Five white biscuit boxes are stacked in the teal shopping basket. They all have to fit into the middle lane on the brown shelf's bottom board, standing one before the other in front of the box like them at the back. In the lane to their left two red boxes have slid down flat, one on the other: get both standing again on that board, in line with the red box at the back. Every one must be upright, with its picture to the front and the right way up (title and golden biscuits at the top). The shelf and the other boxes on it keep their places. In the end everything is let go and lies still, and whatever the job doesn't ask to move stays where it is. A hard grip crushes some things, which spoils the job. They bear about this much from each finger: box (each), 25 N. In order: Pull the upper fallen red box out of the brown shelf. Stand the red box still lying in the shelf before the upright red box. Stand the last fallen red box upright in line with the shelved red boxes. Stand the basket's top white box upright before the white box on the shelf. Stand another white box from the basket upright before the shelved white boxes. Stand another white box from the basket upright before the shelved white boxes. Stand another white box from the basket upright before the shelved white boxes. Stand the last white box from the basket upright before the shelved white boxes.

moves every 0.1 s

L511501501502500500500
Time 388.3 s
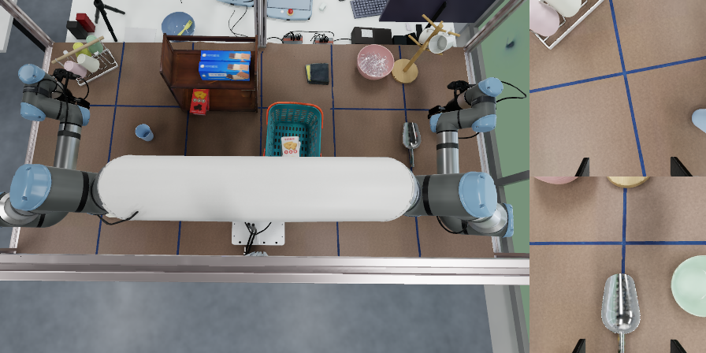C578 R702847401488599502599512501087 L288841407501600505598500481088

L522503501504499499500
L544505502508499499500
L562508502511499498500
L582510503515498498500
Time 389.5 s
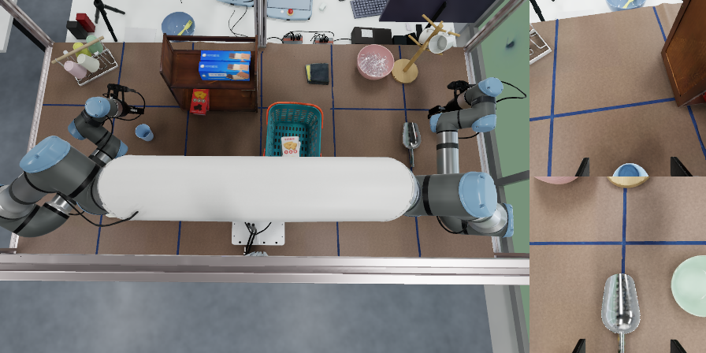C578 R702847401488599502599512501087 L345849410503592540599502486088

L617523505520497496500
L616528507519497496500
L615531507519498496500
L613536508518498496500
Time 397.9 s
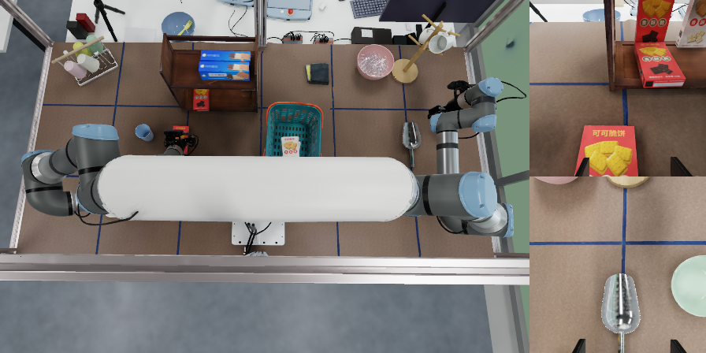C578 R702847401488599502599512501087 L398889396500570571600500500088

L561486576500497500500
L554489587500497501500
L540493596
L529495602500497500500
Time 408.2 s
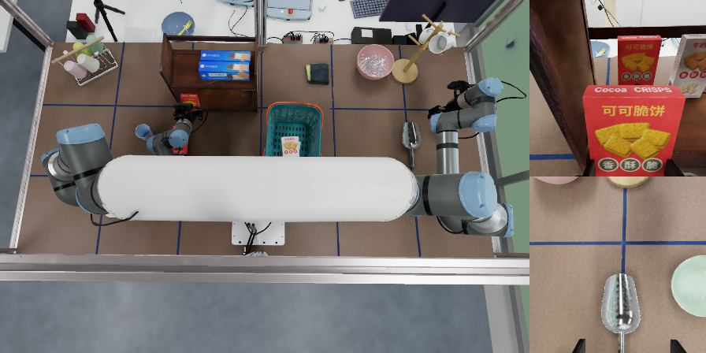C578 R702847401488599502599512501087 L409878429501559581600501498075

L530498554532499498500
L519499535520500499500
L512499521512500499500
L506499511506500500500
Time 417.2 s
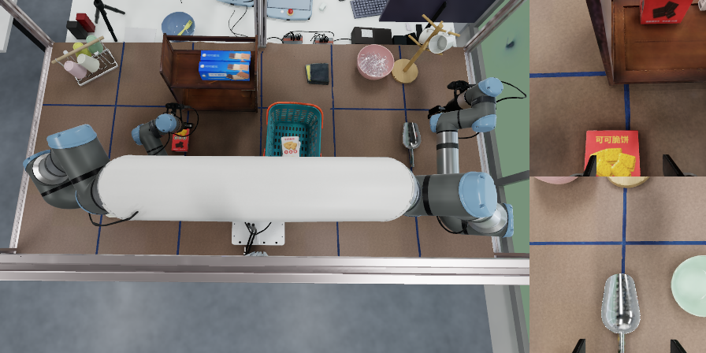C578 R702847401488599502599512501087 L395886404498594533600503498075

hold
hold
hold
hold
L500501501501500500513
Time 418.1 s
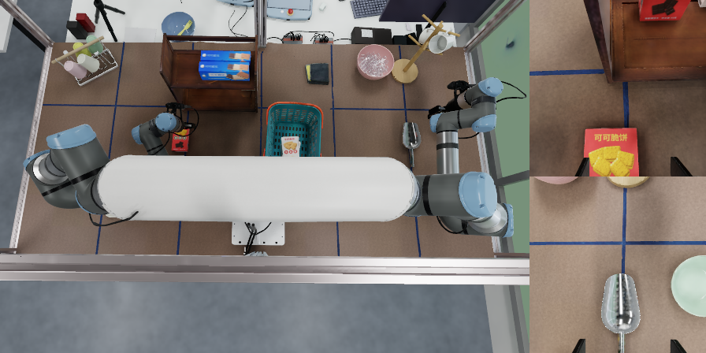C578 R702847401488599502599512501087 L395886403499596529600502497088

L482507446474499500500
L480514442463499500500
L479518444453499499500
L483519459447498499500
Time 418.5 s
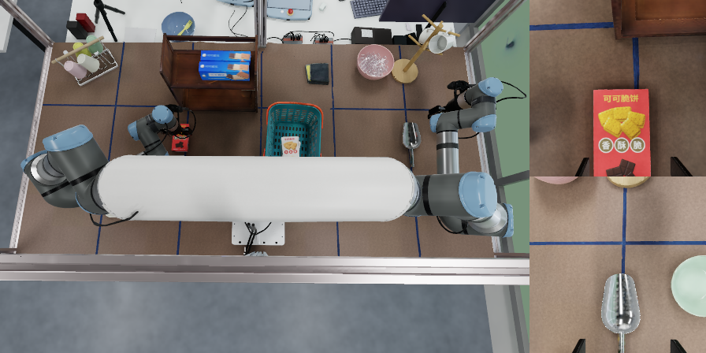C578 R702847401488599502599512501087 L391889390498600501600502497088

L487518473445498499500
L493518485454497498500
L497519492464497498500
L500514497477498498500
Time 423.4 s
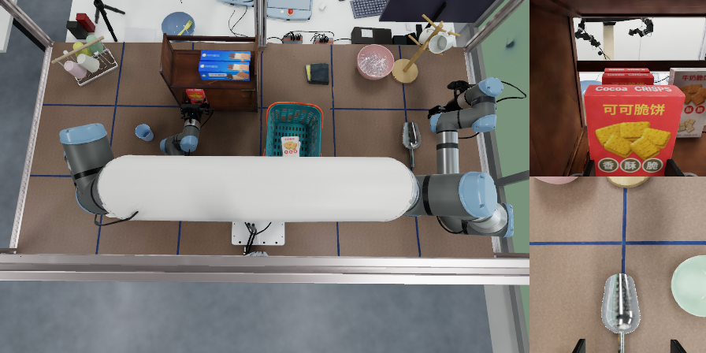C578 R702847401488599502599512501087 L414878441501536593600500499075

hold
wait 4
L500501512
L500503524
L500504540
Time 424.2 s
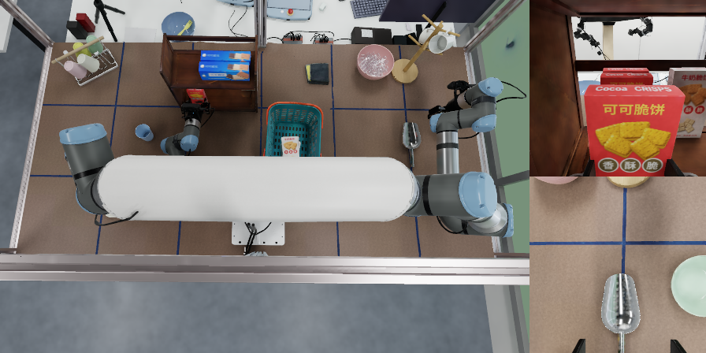C578 R702847401488599502599512501087 L415879443501536593600500499075

L500504552
L500504553
L500504550
L500505537
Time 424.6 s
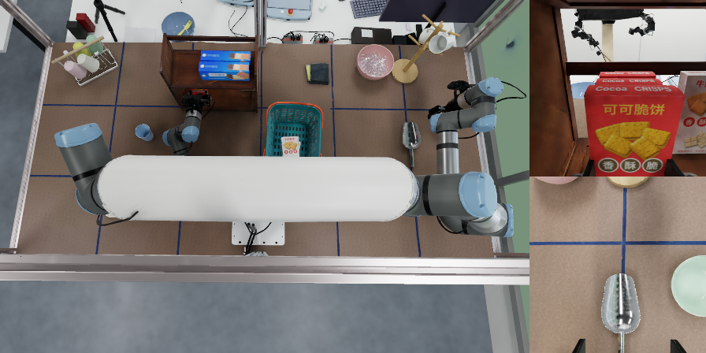C578 R702847401488599502599512501087 L415880454501536593600500499075

L500506524
L499506514
L499507507
L499505504
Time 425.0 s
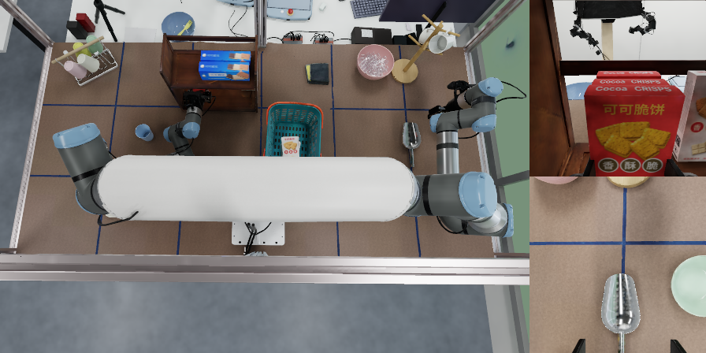C578 R702847401488599502599512501087 L415881459501536593600500499075

L499503503
L499502502
hold
hold
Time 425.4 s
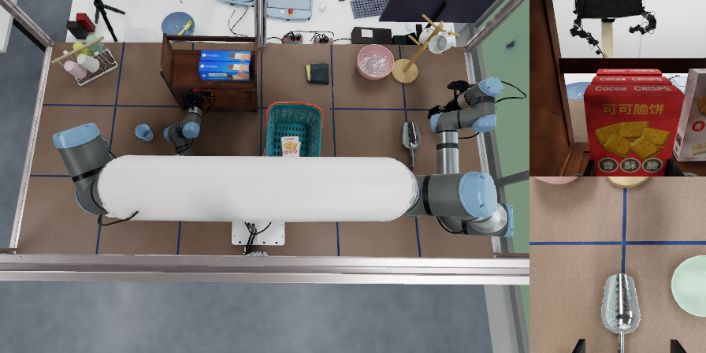C578 R702847401488599502599512501087 L415882459501536593600500499075

hold
hold
hold
hold
L500500500500500500513
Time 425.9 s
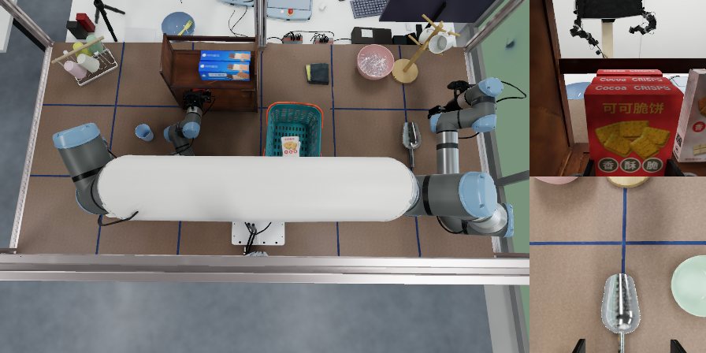C578 R702847401488599502599512501087 L415882459501536593600500499075

L500500501500500500513
L500500501500500500513
L500500500500500500513
L500499490500500500505
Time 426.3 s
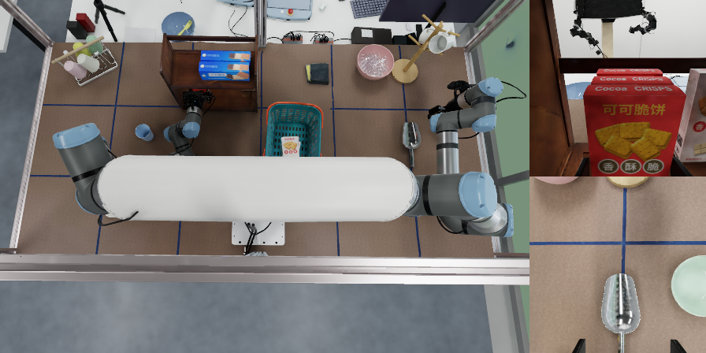C578 R702847401488599502599512501087 L415882459501536593600500499088

L500499479
L500497462
L500495448
L504488431497499500500
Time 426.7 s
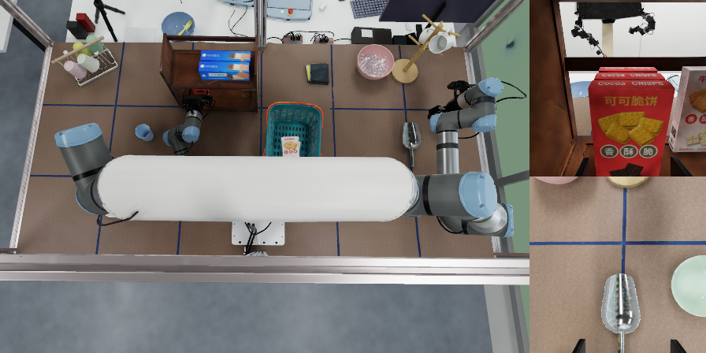C578 R702847401488599502599512501087 L415882452501536593600500499088

L508482417494499500500
L524469415483499499500
L539457416472499499500
L552447420463498498500
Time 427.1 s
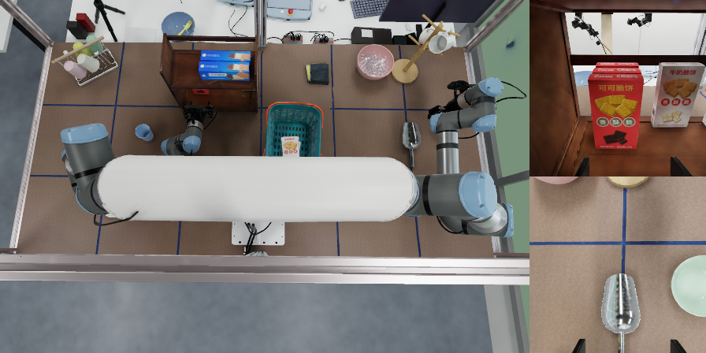C578 R702847401488599502599512501087 L419877435501543590600499499088

L560441423457498498500
L565439425454497498500
L567437427453497498500
L573439429454497498500
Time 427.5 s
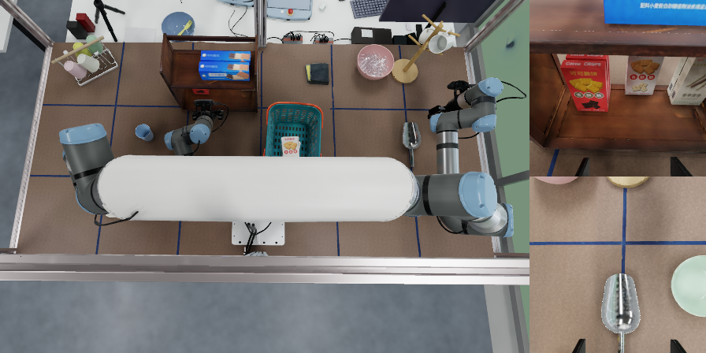C578 R702847401488599502599512501087 L436862416500576565600498502088

L577442431455497498500
L583447434458497498500
L589452438460497498500
L595459442464497498500
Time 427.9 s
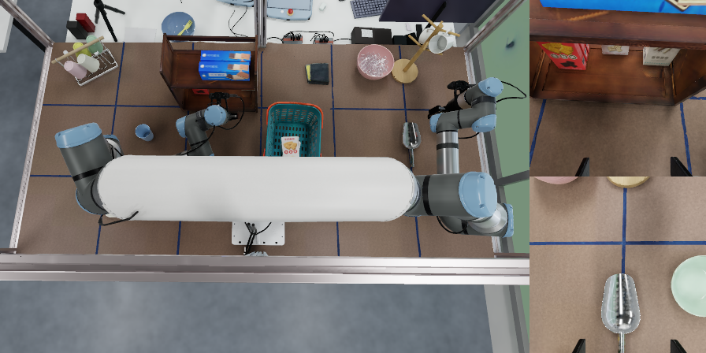C578 R702847401488599502599512501087 L456850400500594534600498504088

L599465446467498498500
L602471450470498498500
L605475452472498498500
L606477454474498499500
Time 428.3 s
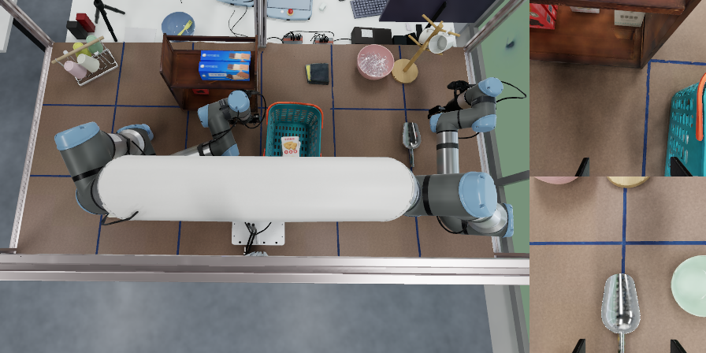C578 R702847401488599502599512501087 L478843390501599512600498506088

L608479454474498499500
L608484453474498499500
L609489453474498499500
L605506454474499499500
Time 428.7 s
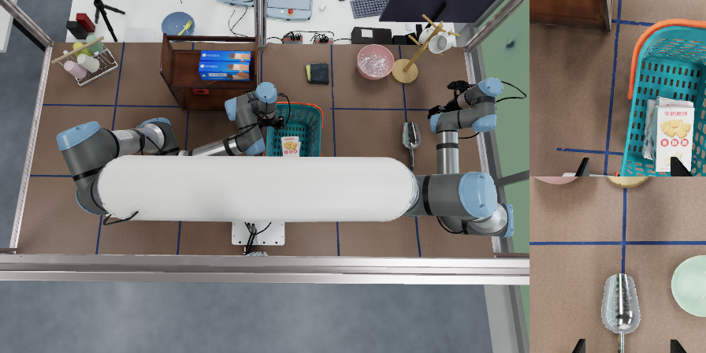C578 R702847401488599502599512501087 L507839377502599487600499509088

L601522455475499499500
L585540461478499499500
L569553467481499499500
L548553475486499499500
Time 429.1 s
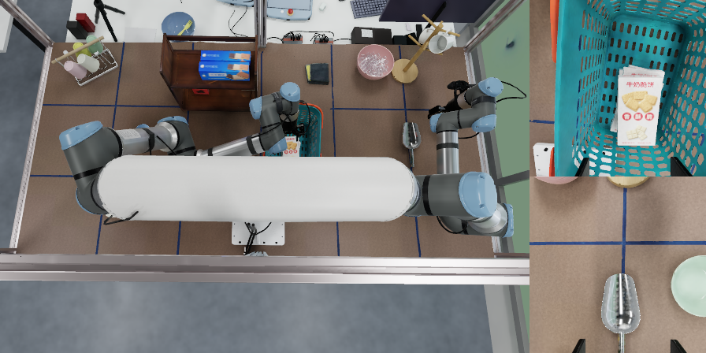C578 R702847401488599502599512501087 L528847368503595469600500510088

L533549482490499500500
L519535488494500500500
L511522492497500500500
L506512494
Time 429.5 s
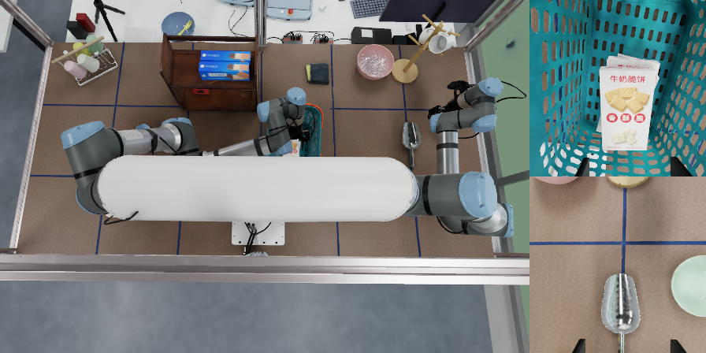C578 R702847401488599502599512501087 L534857365503593463600500510088

L503506496
L502503497
L501501497
L500501498
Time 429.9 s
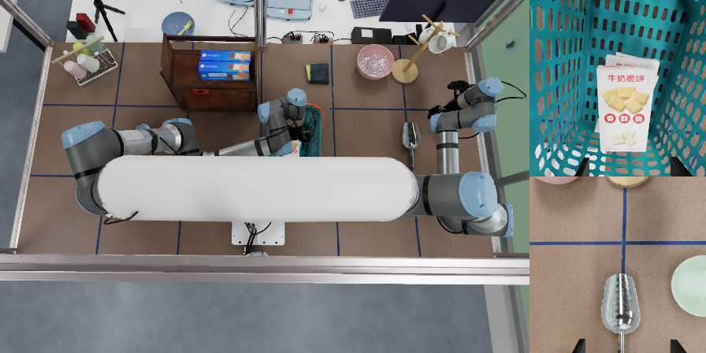C578 R702847401488599502599512501087 L535858365504593463600500510088

hold
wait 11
L500510501
L500520501
L499536501500501500500
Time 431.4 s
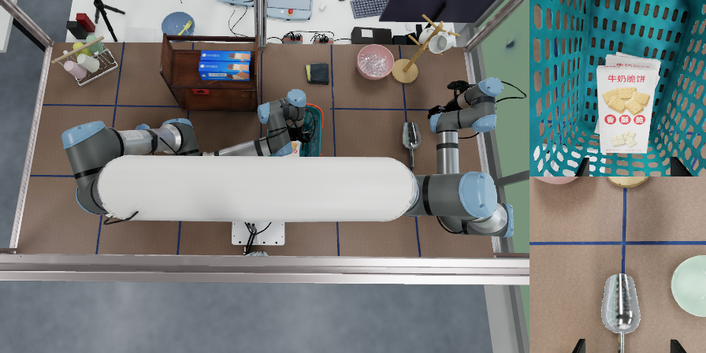C578 R702847401488599502599512501087 L535860365504593463600500510088

L498548501
L498549500
L498546500499502500500
L499533499
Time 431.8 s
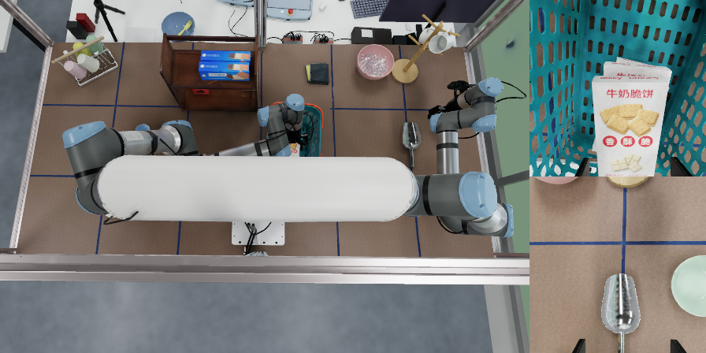C578 R702847401488599502599512501087 L534869365503593463600500509088

L500521499
L500512498
L500506498
L501503498
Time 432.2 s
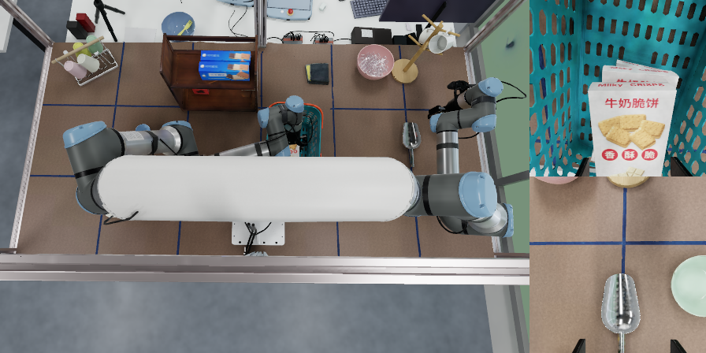C578 R702847401488599502599512501087 L534874365503593462600500508088

L501502498
L501502498
L501501499
hold
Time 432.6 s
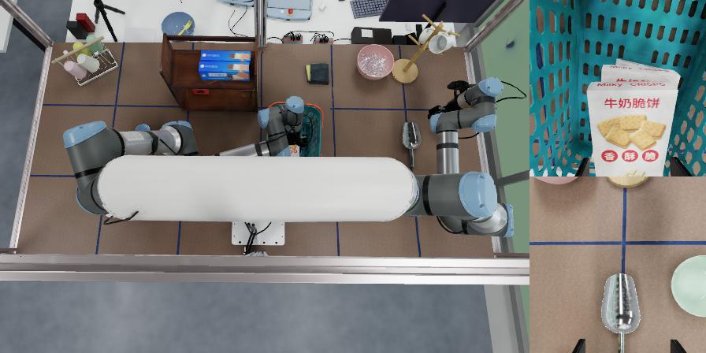C578 R702847401488599502599512501087 L534875365503592462600500508088

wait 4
L500504500
L500510499
L500512499
L500513499
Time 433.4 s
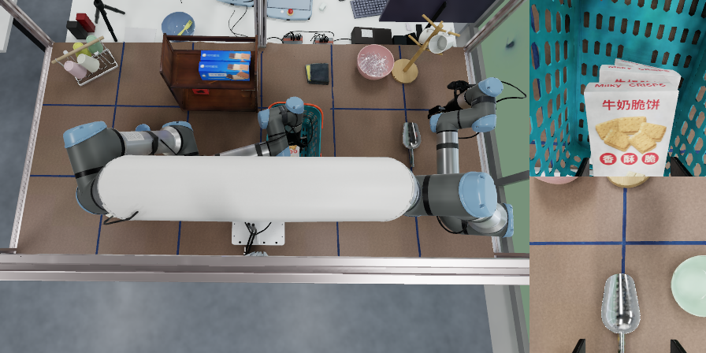C578 R702847401488599502599512501087 L534876365503592462600500508088

L499510500501499500487
L499506500501499500487
L498504500501499500487
L498503500
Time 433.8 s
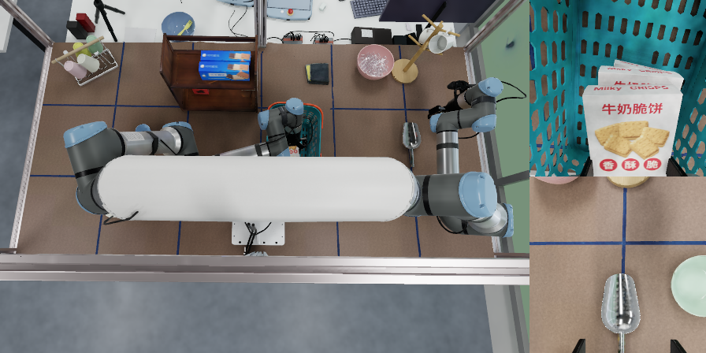C578 R702847401488599502599512501087 L534878365503593462600500508077

L497492501500500501495
L496482501
L492464504
L488447507
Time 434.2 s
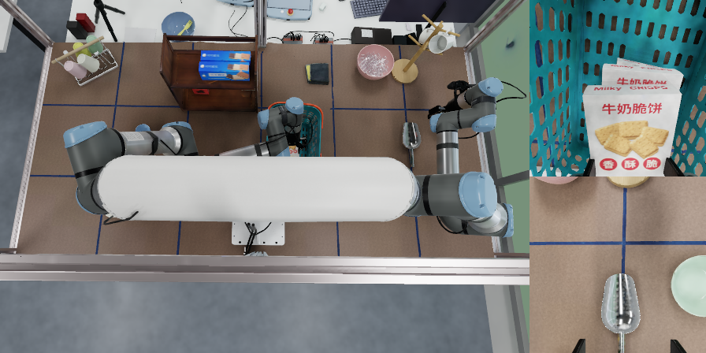C578 R702847401488599502599512501087 L533874365503593462600501508075

L483426512
L478410514
L474398516
L471391517
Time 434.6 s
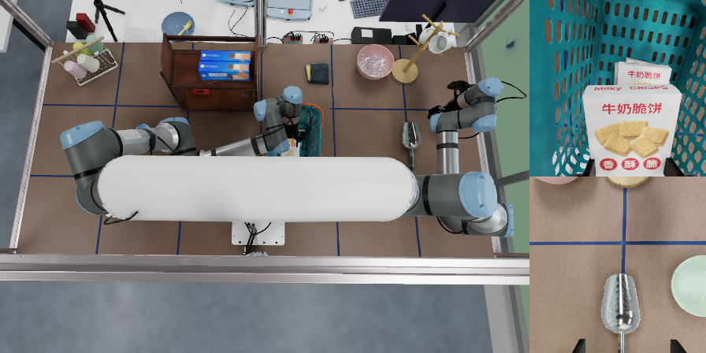C578 R702847401488599502599512501087 L530858367502593462600501508075

L463391520503500499500
L455393523506500499500
L436416530513501500500
L421439536519501500500
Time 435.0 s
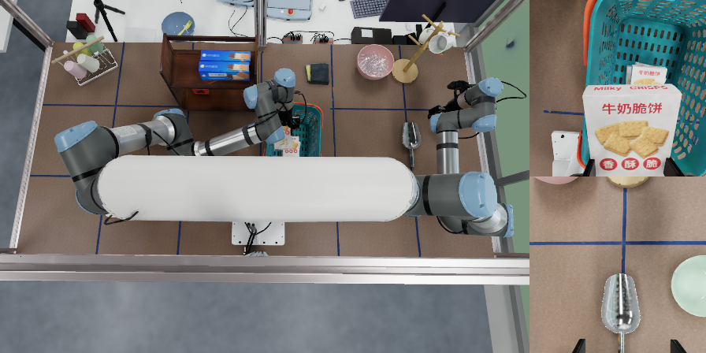C578 R702847401488599502599512501087 L521832372503594465600500508075

L408475540525501501500
L401505543530501502500
L401528546534501502500
L403543549537501502500
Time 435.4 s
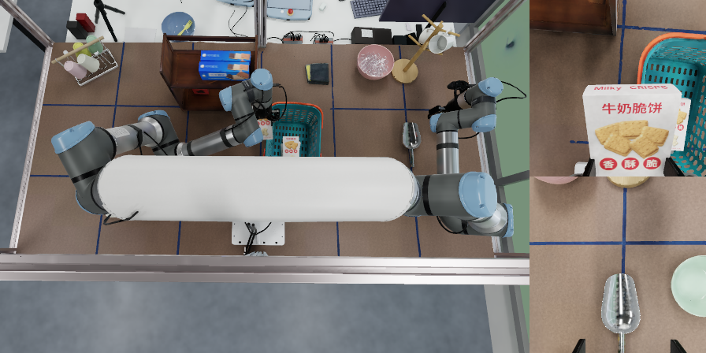C578 R702847401488599502599512501087 L496829384501599490600499506075

L408552553541501501500
L413558555544502501500
L419562560548502501500
L424564563550502502500
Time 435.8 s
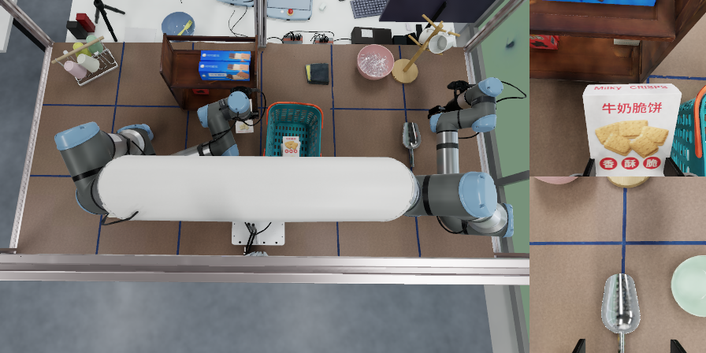C578 R702847401488599502599512501087 L475843397500597526600499504075

L429565567552502502500
L433565569554502502500
L437565572554502502500
L440566575554502502500
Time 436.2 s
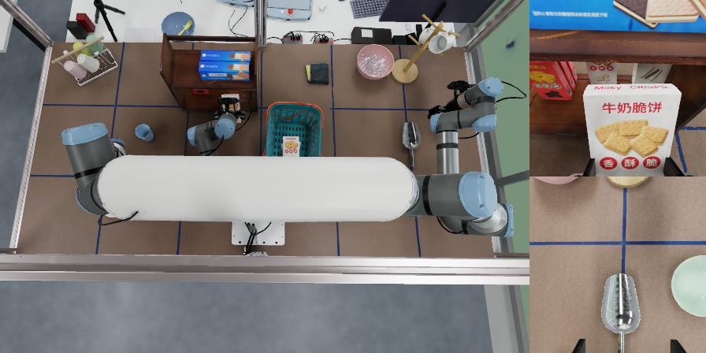C578 R702847401488599502599512501087 L459860415500576565600499501075

L448560574549502502500
L455554572545502501500
L465542562535501501500
L474533552527501501500
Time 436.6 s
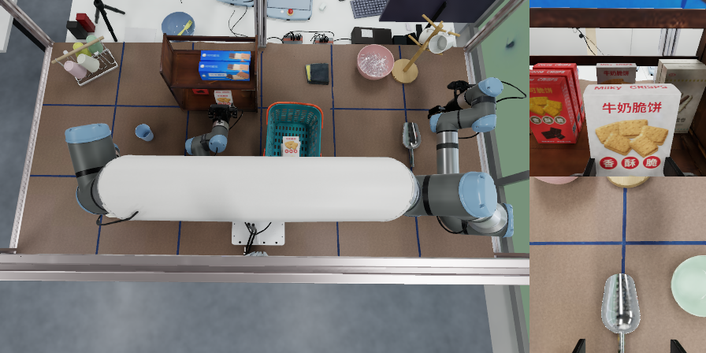C578 R702847401488599502599512501087 L450873431501549587600499499075

L484520535517500501500
L490511523510500501500
L494505513506500500500
L497502507
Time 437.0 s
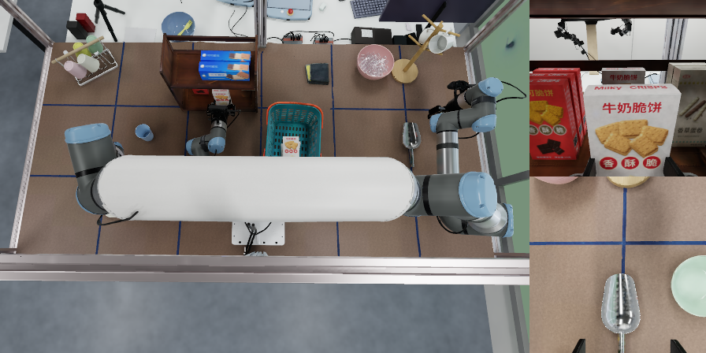C578 R702847401488599502599512501087 L446878439501536593600500499075

L498500504
L499500503
L499499502
hold
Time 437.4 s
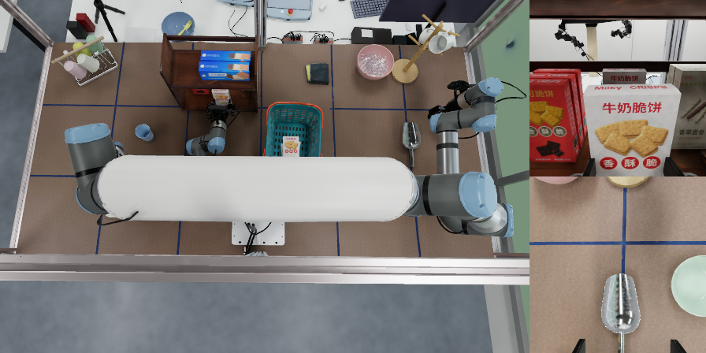C578 R702847401488599502599512501087 L446878440502535594600499498075

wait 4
L501501511
L501502522
L501503540499500500500
L501505555
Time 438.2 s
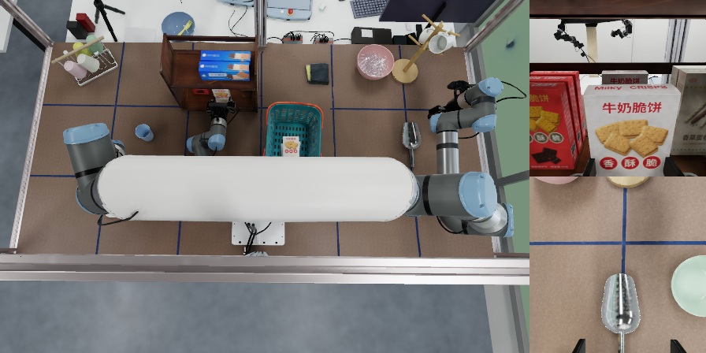C578 R702847401488599502599512501087 L446878445501535594600500499075

L500505562
L500505565499500501500
L500505558
L500504550
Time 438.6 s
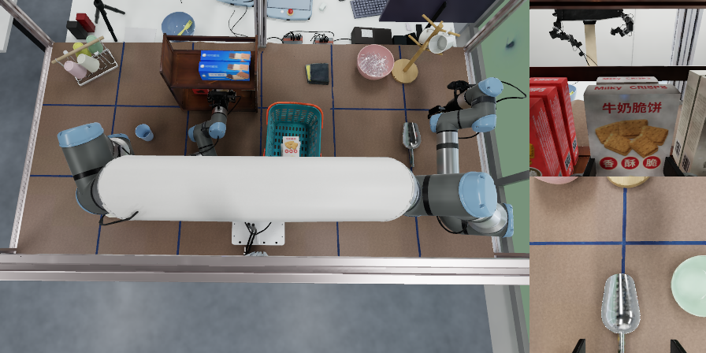C578 R702847401488599502599512501087 L446879460501536593600500499075

L500505535
L500506522
L500507512
L500508506
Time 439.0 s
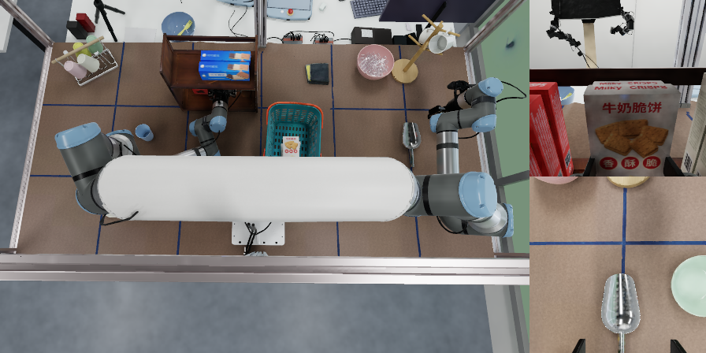C578 R702847401488599502599512501087 L446880466501536593600500499075

L500507503
L500505501
L500503501
hold
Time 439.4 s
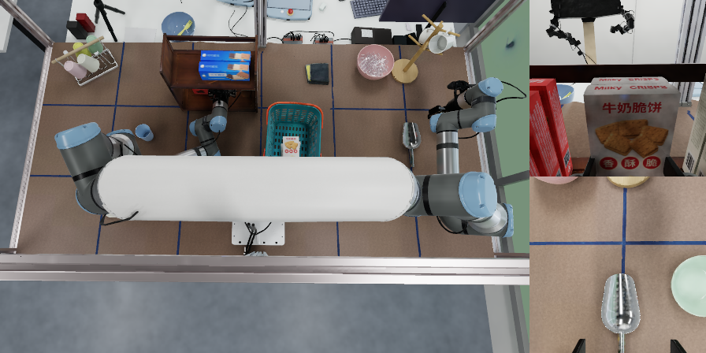C578 R702847401488599502599512501087 L446881467501536593600500499075

hold
hold
L501501500500500500513
L501501501500500500513
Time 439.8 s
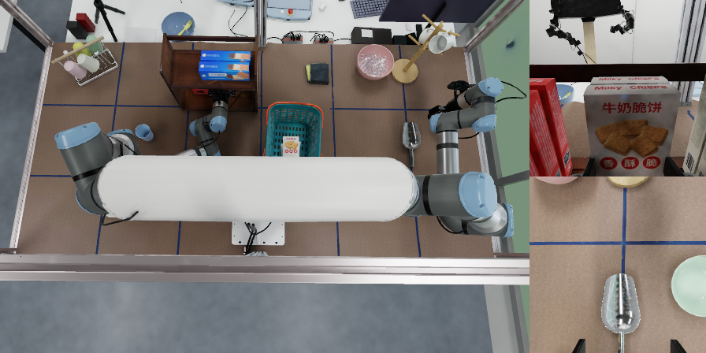C578 R702847401488599502599512501087 L446882467501536593600500499075

L500501500500500500513
L500500500500500500513
L500500489500500500505
L500500478
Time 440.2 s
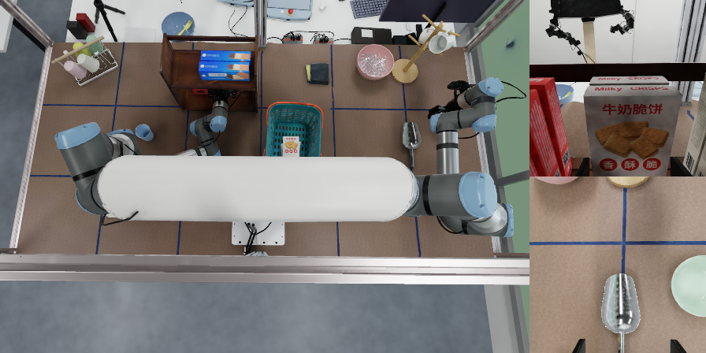C578 R702847401488599502599512501087 L447882466501536593600500499088

L500498460
L499497446
L499493426499500500500
L499490410
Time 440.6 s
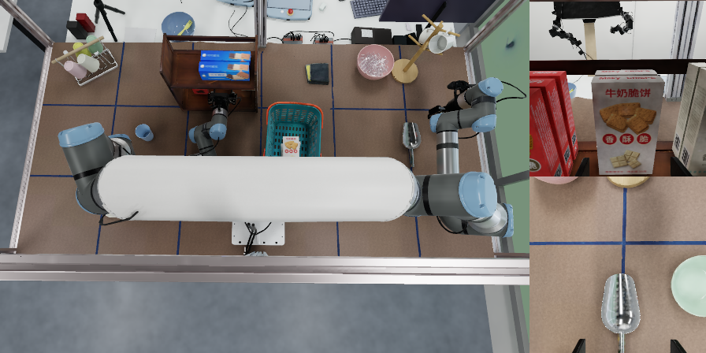C578 R702847401488599502599512501087 L447881455501536593600500499088

L511476404488500500500
L522463403477500500500
L537448411464500500500
L547437418453499500500
